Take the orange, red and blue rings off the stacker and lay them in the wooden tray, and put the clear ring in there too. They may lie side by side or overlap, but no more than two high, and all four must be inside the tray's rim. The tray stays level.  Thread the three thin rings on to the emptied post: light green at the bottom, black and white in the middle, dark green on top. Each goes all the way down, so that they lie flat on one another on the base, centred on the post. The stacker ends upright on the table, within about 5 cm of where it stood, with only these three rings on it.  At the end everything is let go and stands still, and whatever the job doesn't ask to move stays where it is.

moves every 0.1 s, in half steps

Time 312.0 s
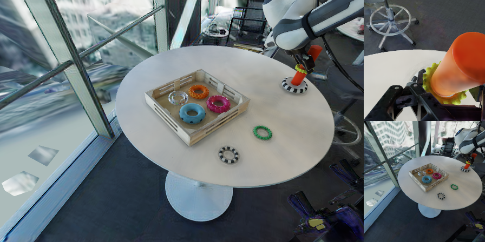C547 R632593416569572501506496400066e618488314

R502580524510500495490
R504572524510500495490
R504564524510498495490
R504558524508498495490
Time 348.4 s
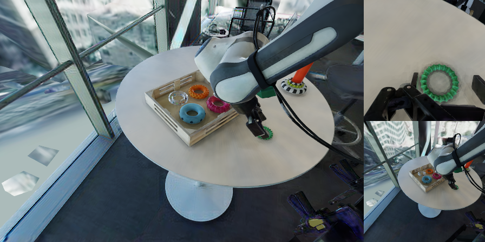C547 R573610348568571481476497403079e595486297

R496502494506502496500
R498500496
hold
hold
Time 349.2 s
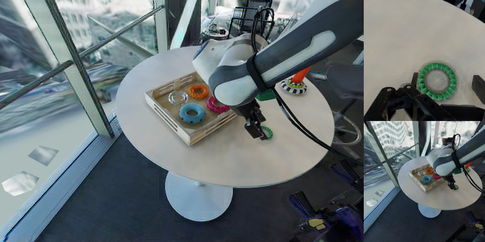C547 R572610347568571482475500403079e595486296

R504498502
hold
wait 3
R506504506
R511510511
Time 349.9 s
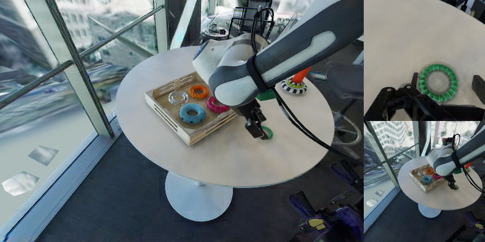C547 R573610348569570483475500403079e595486296

R515512515
R513512513
R509514513498500502494
R505518512498500504494
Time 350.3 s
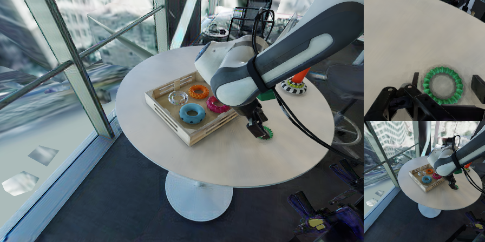C547 R575611349569570482474500403075e595487297

R503516510
R500518504
R496520498
R494518498
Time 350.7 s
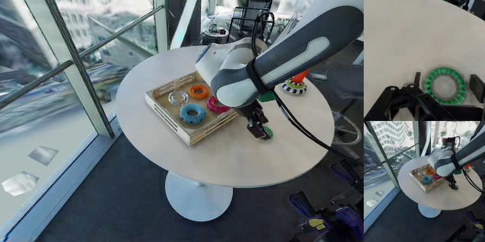C547 R576613349570569481474500404073e595488298

R494514498
R494510500
R494508500
R494508500
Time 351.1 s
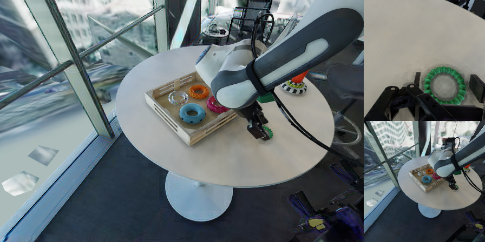C547 R575613349569569481474500403073e595489298

R494508500
R496506498
R498504496
R500502496
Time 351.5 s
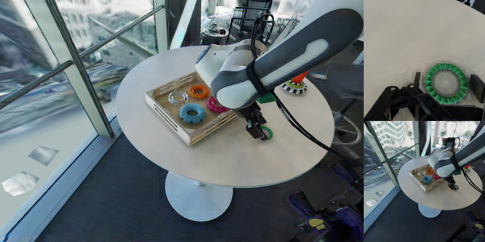C547 R575614349568571482474500403073e595489298

R502502496
R502500496
R502500496
hold
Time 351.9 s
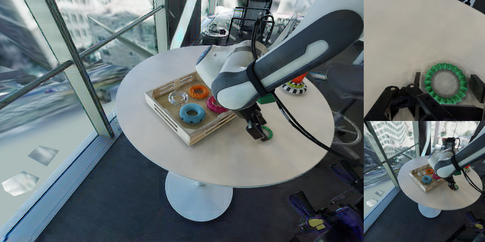C547 R575615349568571482475500403073e595489298

hold
R500496498
R500496498
R500496498
hold
R500496500
R500496500
R500496500
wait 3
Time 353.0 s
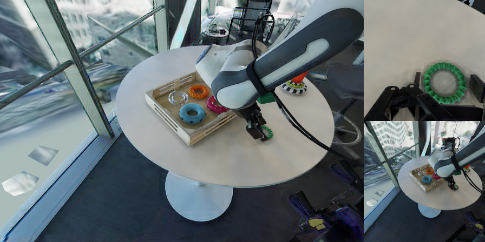C547 R574614349568571482475499403073e595488298

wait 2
R504500500500500498495
R504502500500500498495
R504502500500500498491
R504504500500500500495
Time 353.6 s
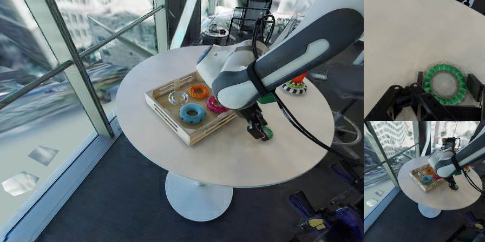C547 R575614349568571481474499403065e595488298

R502504500500500500487
R500504500500500500491
R500504500500500500480
R500502500500500500480
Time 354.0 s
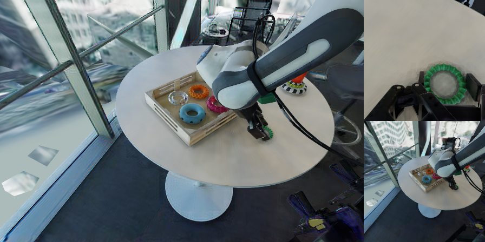C547 R575614349568571481474499403063e595488298

R500502500500500500480
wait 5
R500478500
R500454502
R517422521
R537392540502500502490
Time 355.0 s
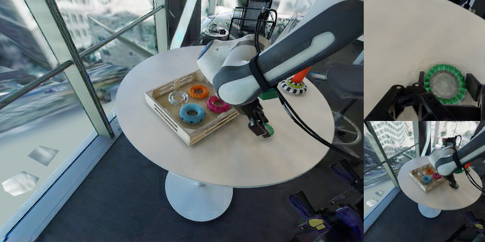C547 R576610351568571482475500403063e596485297

R558376558502500504490
R571370569500500506490
R579372573
R583376576500500504490
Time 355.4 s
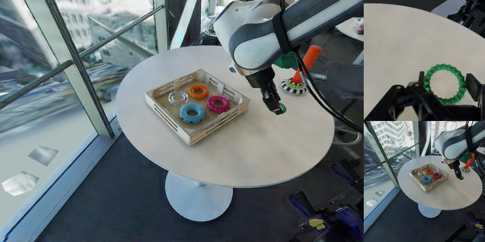C547 R584592361564574481473499404063e604476296

R581380577
R579382577502498502490
R577384577504496502490
R574382581
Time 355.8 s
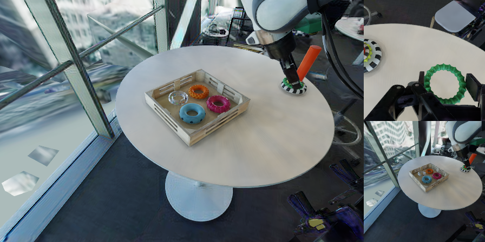C547 R596576373561577482473499404063e612470295

R576388587504496500490
R579394595502498500490
R577420593502498500490
R572442589
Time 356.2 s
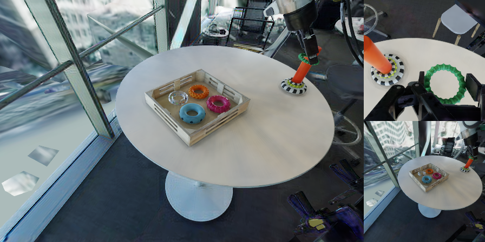C547 R607563385558580484474499404063e617467296

R568458584502498498490
R546472563
R545484567
R547494575500498496490
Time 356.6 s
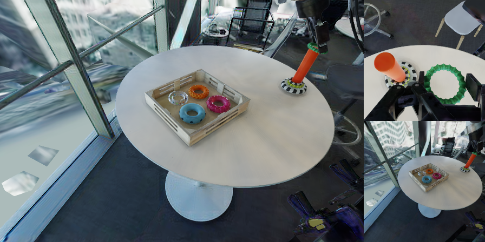C547 R616558393556581484474499403063e620467298

R556498586
R545500575
R547504577502500496490
R541504573
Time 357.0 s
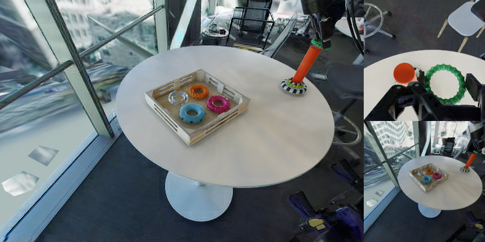C547 R623558401555582484474498404063e622471303

R539504571
R537506568502498498490
R530506562
R526508554
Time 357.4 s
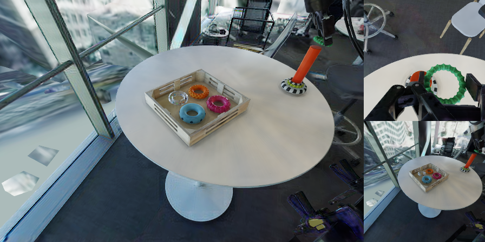C547 R629559408555582484474499403063e623475307

R519508549
R515508543
R513508539
R513508537
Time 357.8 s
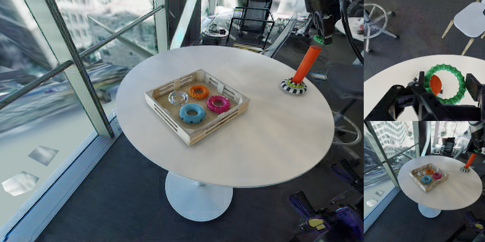C547 R631560411555582484474499403063e623477309

R514508535
R514508533502500498490
R510506529
R506506526
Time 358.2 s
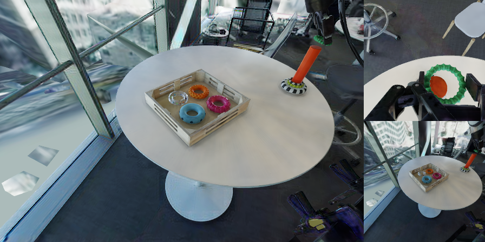C547 R632560413555582484474499403063e623478310

R504504522
R501504520
R501504520
R503504518
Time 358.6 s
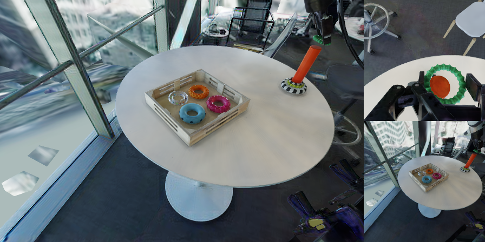C547 R632561414555582485474500403063e623479311

R503502514
R503500508
hold
R500494496
